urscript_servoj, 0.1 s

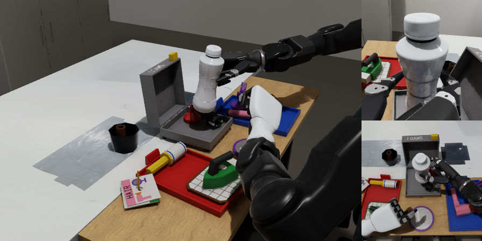R joints -56 -36 64 -8 43 18 -26, 488 25 184, 19 95 -25, 98 -16 14, 51, tips 22 58 204, 18 129 203, 3 68 134, -20 76 137, -43 84 138. L joints -32 52 -65 -19 81 13 38, 332 69 133, 49 -75 -44, -18 -59 79, 57, tips 5 77 186, 9 153 181, 20 97 133, 42 104 129, 65 111 125. Camera 57 906 578, 45 -76 -48, -86 -51 1
servoj([-0.9766, -0.6202, 1.1166, -0.1454, 0.7544, 0.3064, -0.4459]) # right
rq_move(119) # right
set_thumb([0.022, 0.058, 0.204]) # right
set_index([0.018, 0.129, 0.203]) # right
set_middle([0.003, 0.068, 0.134]) # right
set_ring([-0.020, 0.076, 0.137]) # right
set_little([-0.043, 0.084, 0.138]) # right
servoj([-0.5516, 0.9074, -1.1375, -0.3240, 1.4054, 0.2189, 0.6699]) # left
rq_move(89) # left
set_thumb([0.005, 0.077, 0.186]) # left
set_index([0.009, 0.153, 0.181]) # left
set_middle([0.020, 0.097, 0.133]) # left
set_ring([0.042, 0.104, 0.129]) # left
set_little([0.065, 0.111, 0.125]) # left

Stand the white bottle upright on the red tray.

servoj([-1.0436, -0.5434, 1.1762, -0.1027, 0.7822, 0.2950, -0.4559]) # right
rq_move(146) # right
set_thumb([0.022, 0.057, 0.204]) # right
servoj([-0.4155, 0.9152, -1.0232, -0.3774, 1.3138, 0.1962, 0.6622]) # left
rq_move(76) # left
